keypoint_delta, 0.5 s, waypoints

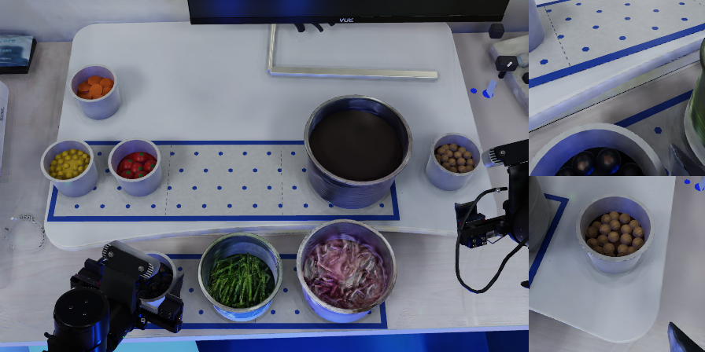R 320 754 397, -20 70 69, 96 1 27, 87. L -159 852 333, 37 42 83, 91 -1 -41, 86. Camera 857, 1 86 50, 100 -1 0

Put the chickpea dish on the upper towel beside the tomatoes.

R506507563487502481479502504 L489462485501509494493507499
